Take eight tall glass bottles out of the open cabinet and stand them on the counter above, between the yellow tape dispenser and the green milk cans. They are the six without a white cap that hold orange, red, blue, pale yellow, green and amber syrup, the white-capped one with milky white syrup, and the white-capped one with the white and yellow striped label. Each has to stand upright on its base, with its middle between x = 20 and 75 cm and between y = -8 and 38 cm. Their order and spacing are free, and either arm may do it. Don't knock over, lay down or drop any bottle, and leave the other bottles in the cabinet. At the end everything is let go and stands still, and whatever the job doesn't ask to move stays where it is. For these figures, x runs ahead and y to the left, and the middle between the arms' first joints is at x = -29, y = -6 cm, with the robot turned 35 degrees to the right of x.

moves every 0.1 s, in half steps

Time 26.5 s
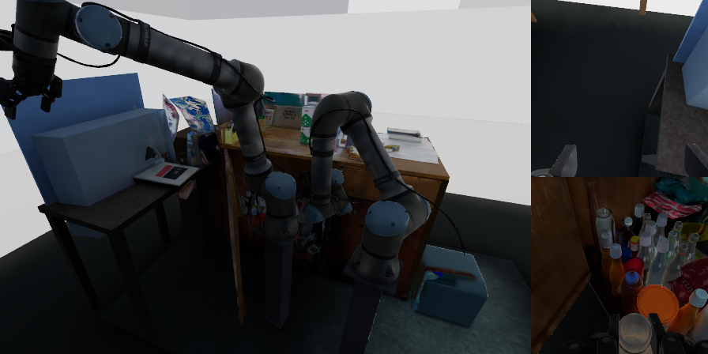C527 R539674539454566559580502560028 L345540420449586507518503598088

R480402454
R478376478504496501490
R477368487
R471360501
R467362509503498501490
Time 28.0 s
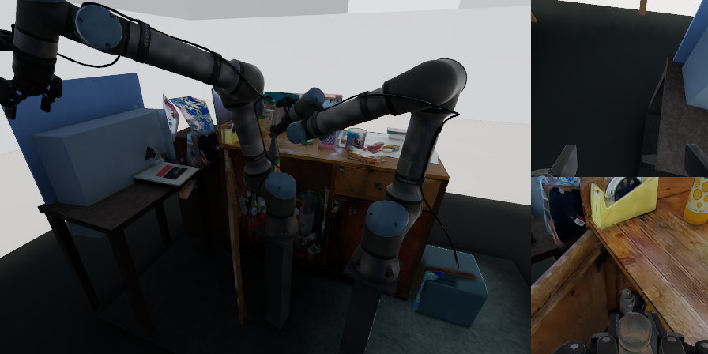C527 R511593549452565559577500563028 L345540420449586507518503598088

R445372537498500501490
R445372537
R445378544496500501490
R444380548497500503490
R453396560
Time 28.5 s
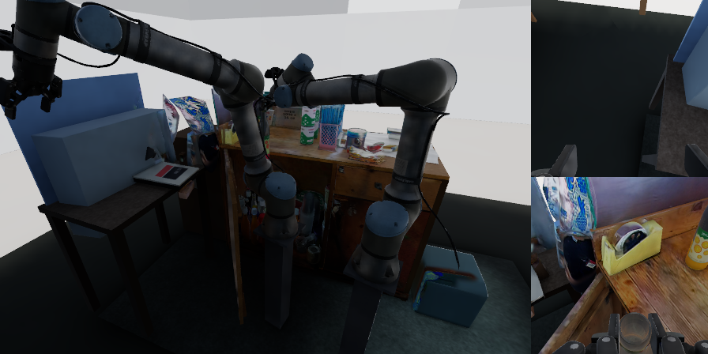C527 R498562559451565558577502563028 L345540420449586507518503598088

R460408570
R470436594500504500490
R476452611502504499490
R482478630503504497490
R485488638503502497490
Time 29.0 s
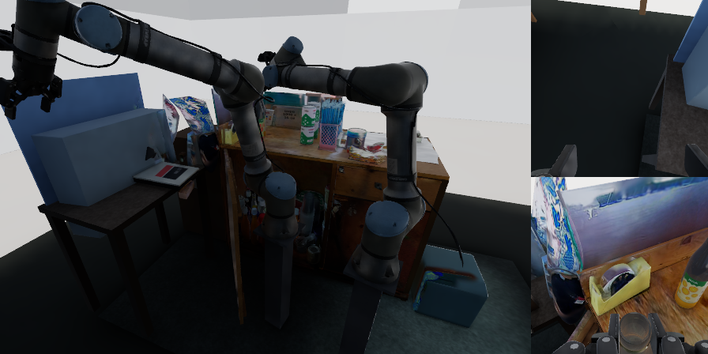C527 R491549582452565559579502562028 L345540420449586507518503598088

R486500640503504497490
R487508639
R491520623
R494526614500502500490
R494530595
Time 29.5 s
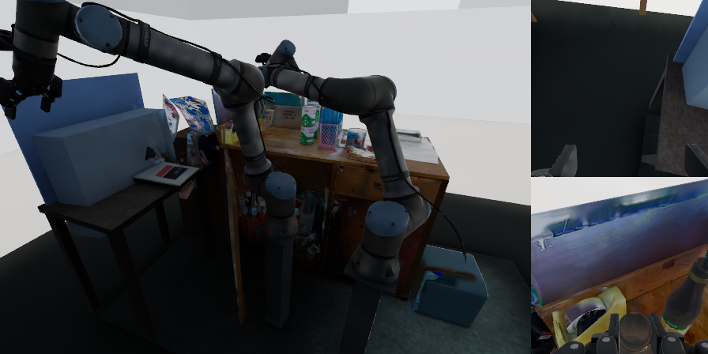C527 R489552610454565561580500560028 L345540420449586507518503598088

R494528584500504500490
R498534551
R500536525
R503532508
R502522506
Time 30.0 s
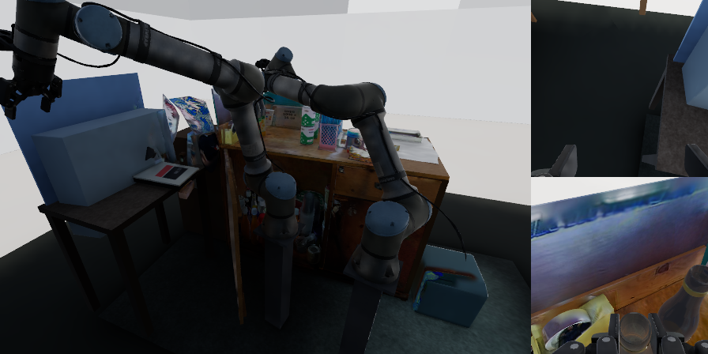C527 R488558619455564562581500559028 L345540420449586507518503598088

R501514504
R501510502
R501504502
R501504502
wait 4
R501504502500500500522
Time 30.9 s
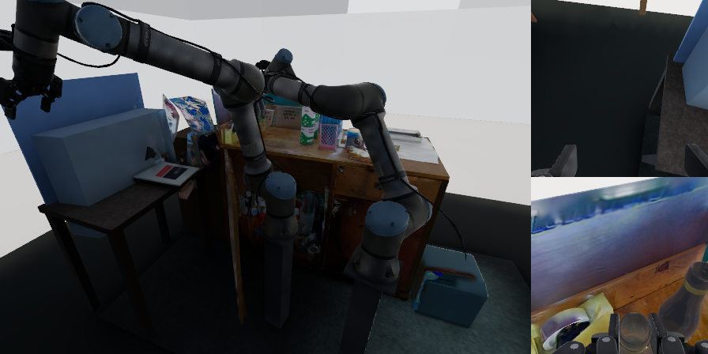C527 R488560619455564562581500559028 L345540420449586507518503598088

R500506500500500500522
R502506499500500500522
R501504497500500500515
R513504481
R524506465
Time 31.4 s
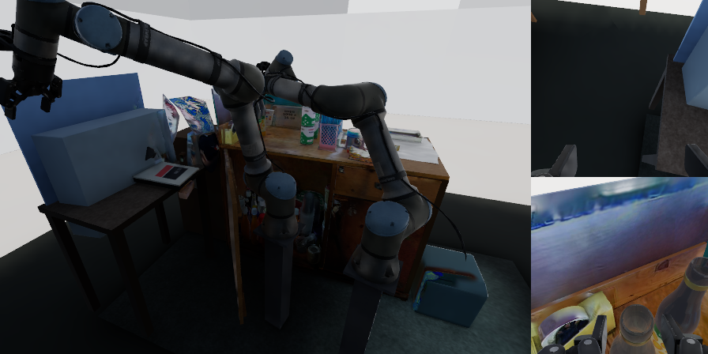C527 R489562618455564562581500559050 L345540420449586507518503598088

R543518439497500499500
R552526428
R558548409
R558564401499500503500
R551576394497500503500
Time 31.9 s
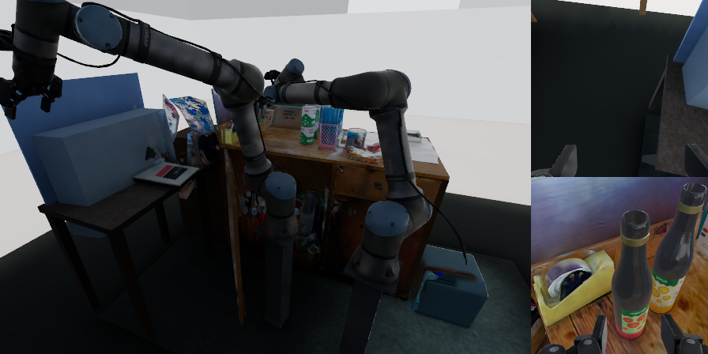C527 R500570603455565561581500559050 L345540420449586507518503598088

R545580394497500505500
R540582394497500505500
R540584394497500505500
R538582392497500505506
R538584392497500505506
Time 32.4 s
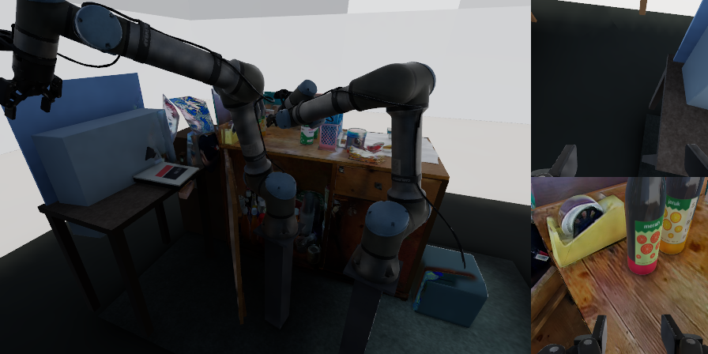C527 R511591577453565559581505559053 L345540420449586507518503598088

R539584394497500505506
R539586396497500505500
R541586396497500505500
R542588398497502505500
R544590405497502505500
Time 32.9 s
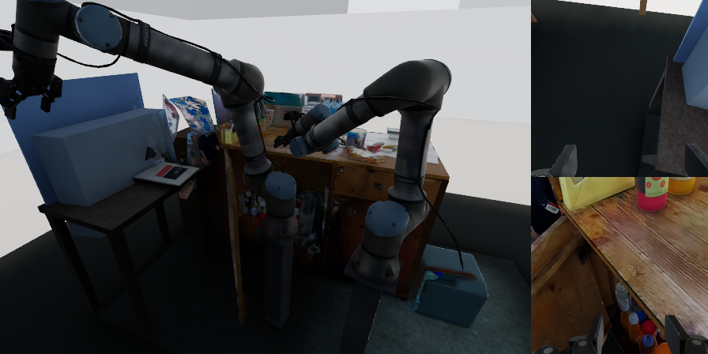C527 R520611554451564559581509558056 L345540420449586507518503598088

R546596411497502505500
R550604422497500503500
R552610428495500504500
R548622442494502502500
R546626449494504502500
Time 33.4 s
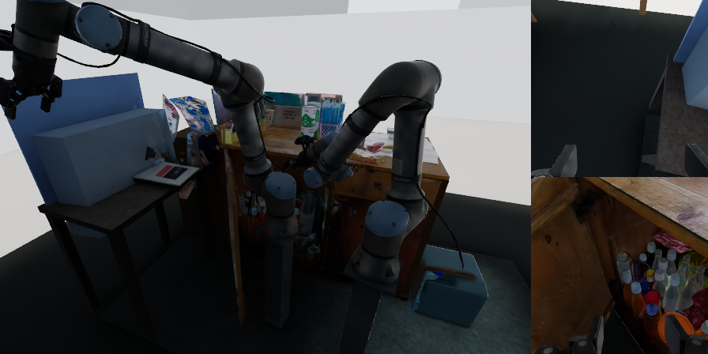C527 R531635538449564557581513557056 L345540420449586507518503598088

R534634461
R525636468496504499500
R516632484
R513626496494504500500
R513608519
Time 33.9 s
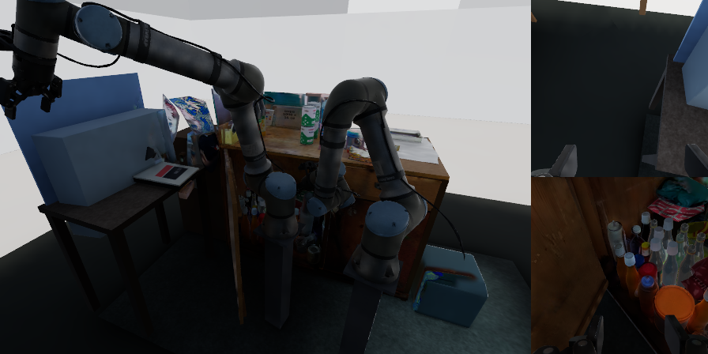C527 R536664534451566557583515554056 L345540420449586507518503598088

R515592537494502502500
R515574569
R513568590496500499500
R501562616497502499500
R491558623499502498500
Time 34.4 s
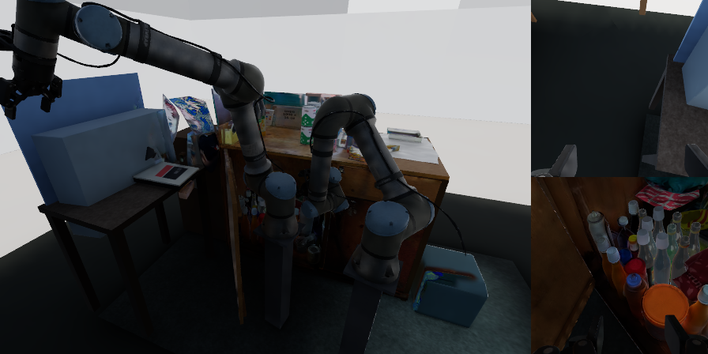C527 R538681552451568556583516553056 L345540420449586507518503598088

R476560624505506496500
R469562622507508496500
R458572613511512496500
R452576609514512497500
R450584603518512498500
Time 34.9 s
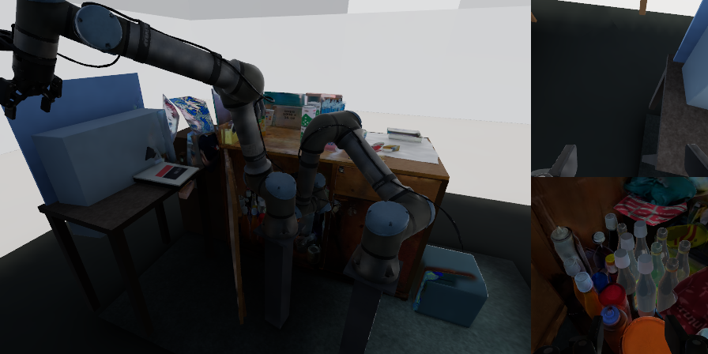C527 R531694576457565563587511548056 L345540420449586507518503598088

R452584602518512498500
R455588599521512499500
R456588597521512499500
R462582589520512502500
R465576579517510501500
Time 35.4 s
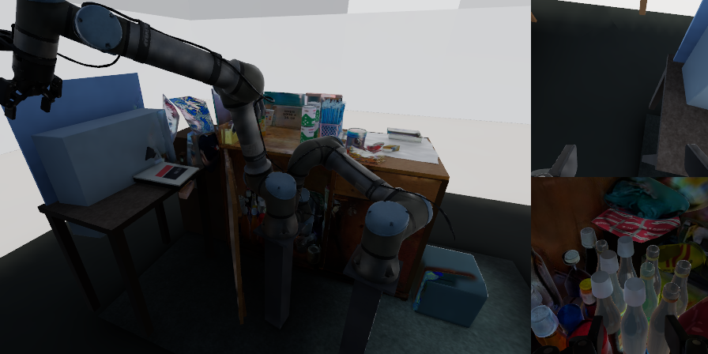C527 R522713599464554576591503541056 L345540420449586507518503598088

R473566566515508501500
R477560558515506499500
R484546546511504501500
R485538537509504501500
R492522520
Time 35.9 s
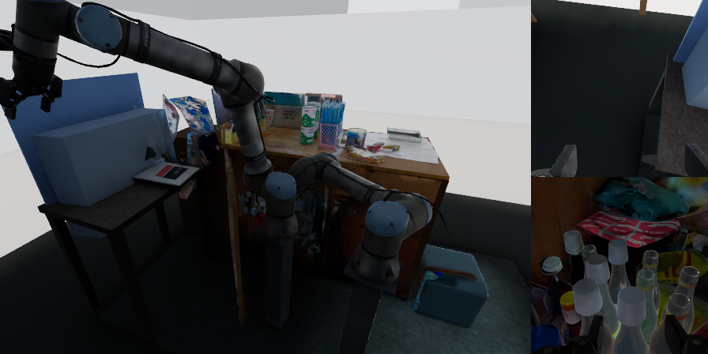C527 R517726612468544584593500536056 L345540420449586507518503598088

R497512509
hold
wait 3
R493508511
R487514525
R482524542
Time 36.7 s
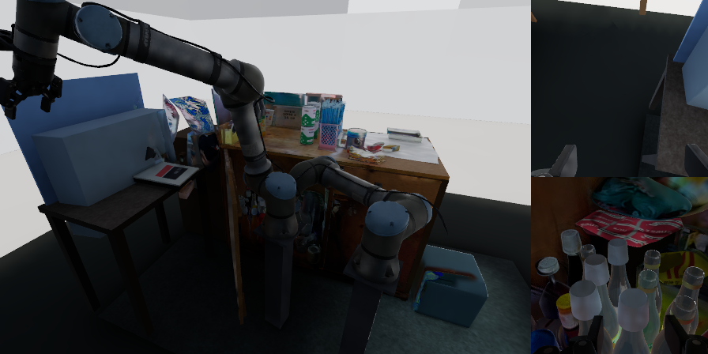C527 R516728615468544584593500536056 L345540420449586507518503598088

R483526550
R485528549
R485524545
R491518530
R492512522
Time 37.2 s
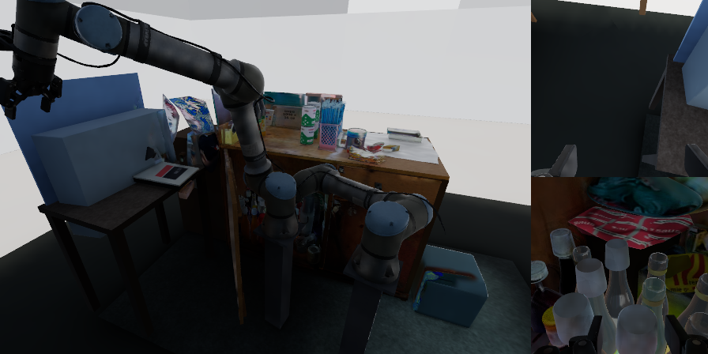C527 R512733625468544584593500536056 L345540420449586507518503598088

R497506511500500500460
R500504506500500500460
R503502501500500500460
R502502499500500500461
R502502499500500500464
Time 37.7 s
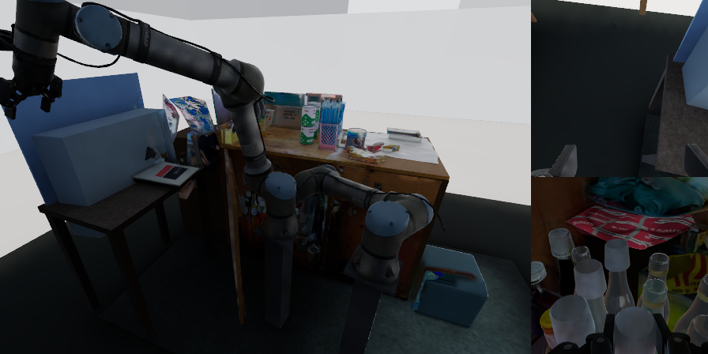C527 R511733626468544584593500536035 L345540420449586507518503598088

R502502499500500500465
R503484495499502498465
R501464491
R503432484
R498406482503502501490
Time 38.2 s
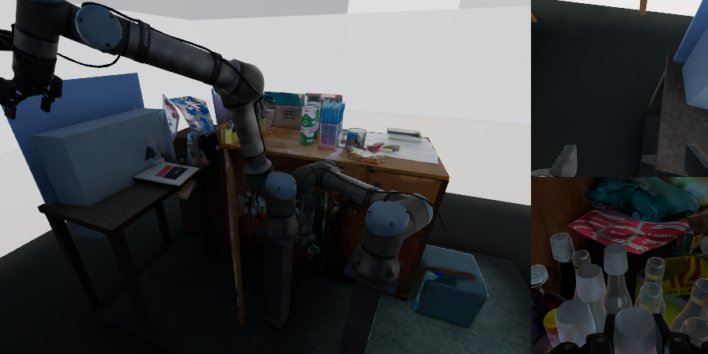C527 R513728624469545584594499535035 L345540420449586507518503598088

R503380476
R505368471503498501490
R507352470505494503490
R509350470505490503490
R512352466508488504490
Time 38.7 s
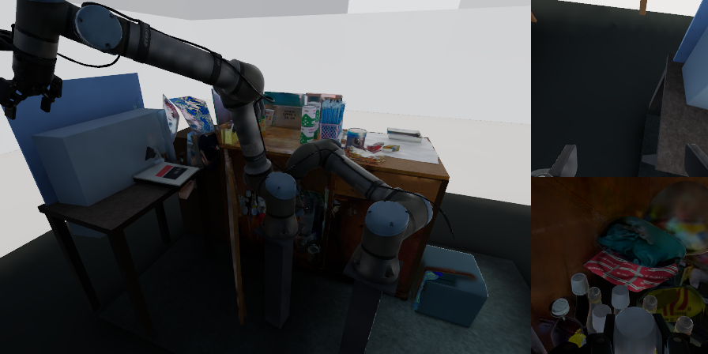C527 R515700617466544583592499538035 L345540420449586507518503598088

R513356462508484504490
R516380446507484502490
R518402435504484501490
R529438410502484499490
R535454398501482497490
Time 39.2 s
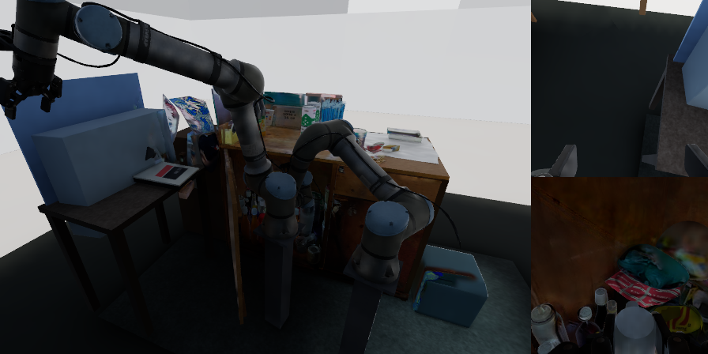C527 R519679602455541579587498550035 L345540420449586507518503598088

R540478379499480496490
R537488370497478497490
R539496363496474499490
R543492363494472500490
R549484368495470504490
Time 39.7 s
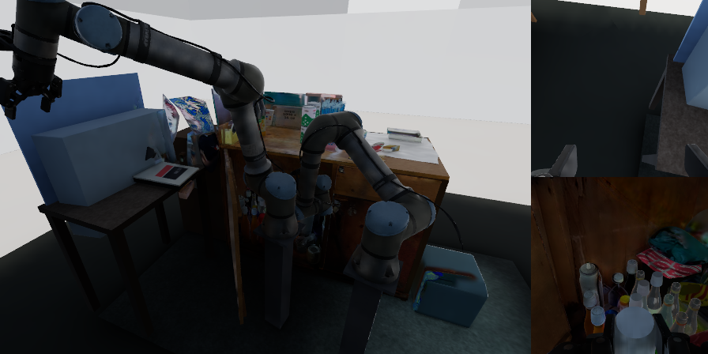C527 R527679575444545569577499564035 L345540420449586507518503598088

R553480368495470504490
R550474372499474504490
R541470370499476503490
R520462384501484502490
R504458393502490499490
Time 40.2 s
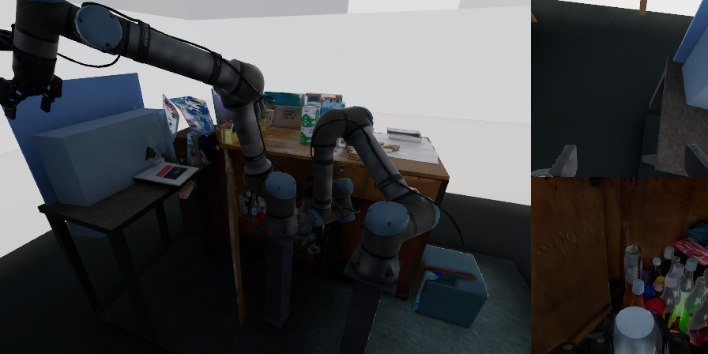C527 R538674543430546555563502578035 L345540420449586507518503598088

R487440424
R482426441
R477396476
R475382489503502501490
R474360511
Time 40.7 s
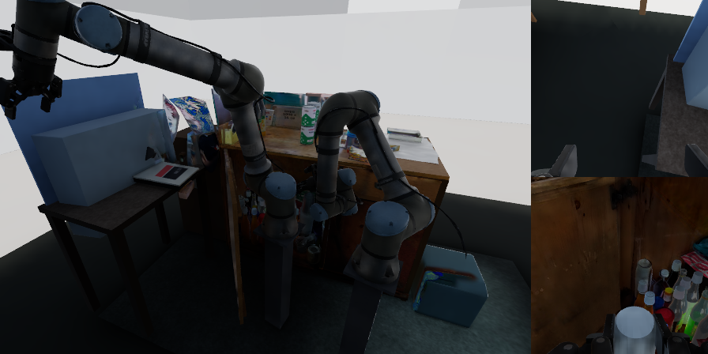C527 R534657534430546555562501578035 L345540420449586507518503598088

R474356517505504503490
R475352525
R471354527503506503490
R470354529501506502490
R465354528501506502490
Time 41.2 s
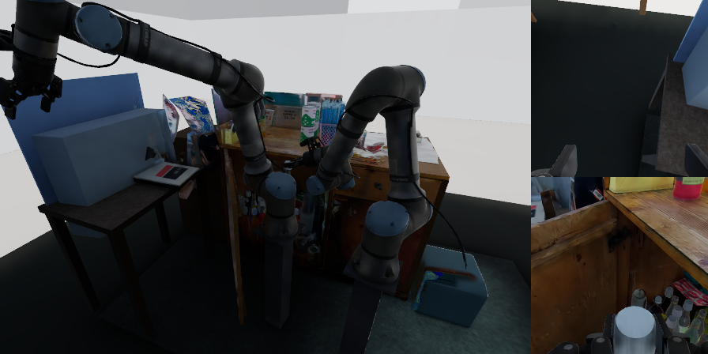C527 R528623540432545558565501576035 L345540420449586507518503598088

R464354531503506501490
R463354529503506501490
R463354529501508502490
R463354527501508502490
R463354527499508503490
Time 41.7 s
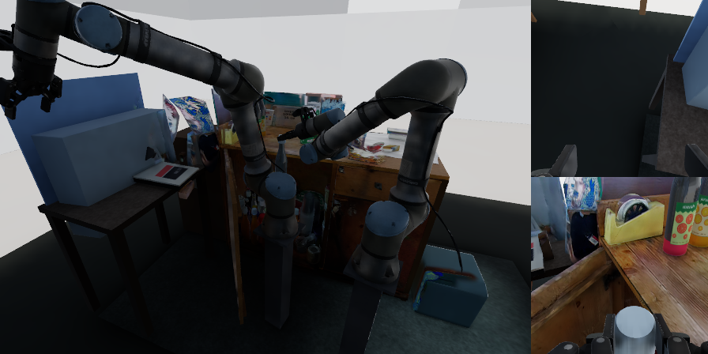C527 R520593547435545562569501572035 L345540420449586507518503598088

R463356527501508502490
R465354528499508503490
R465356528499508503490
R470358535497508503490
R471366539497508505490
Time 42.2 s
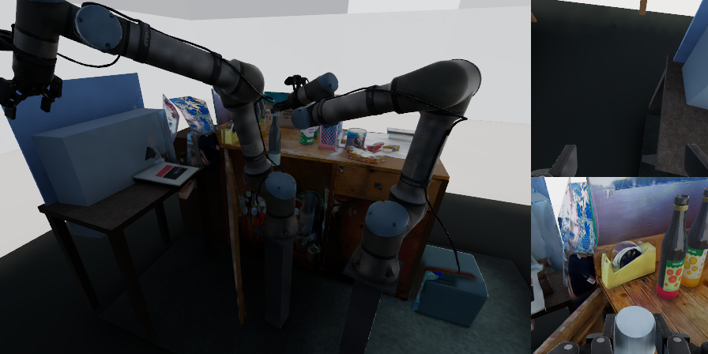C527 R512562554439546565574503567035 L345540420449586507518503598088

R479386558499510503490
R485406570501510502490
R497436598502512499490
R505452616504514499490
R511474635503514497490
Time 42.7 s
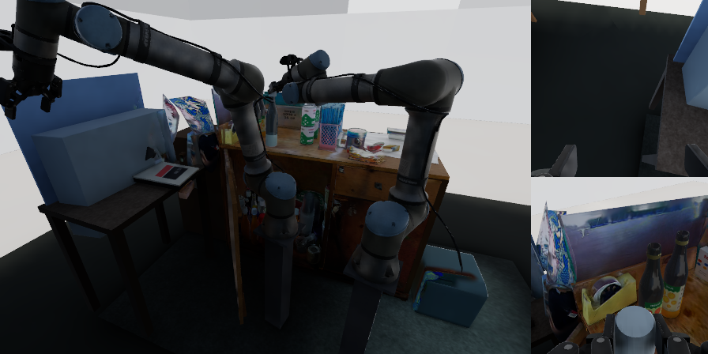C527 R510546571444545569579503561035 L345540420449586507518503598088

R513482641505514496490
R514494643504514499490
R514496643504514499490
R518504642502514499490
R517508640502512499490
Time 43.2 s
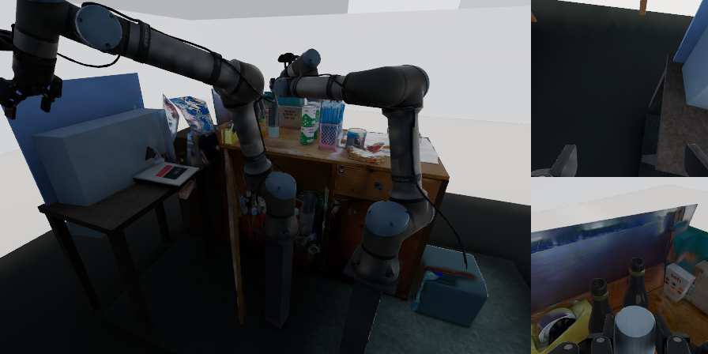C527 R513545606454545576586500552035 L345540420449586507518503598088

R517516627503512501490
R513520616503510501490
R513522597500510500490
R511520585500508500490
R508524550
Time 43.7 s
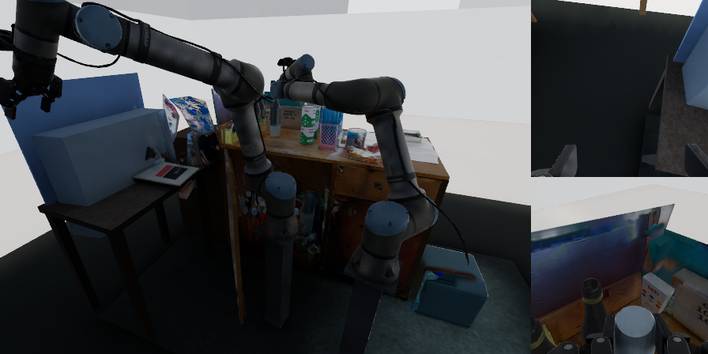C527 R516550628459545580589500546035 L345540420449586507518503598088

R504532526
R502526506
R501520504
R501506502
hold
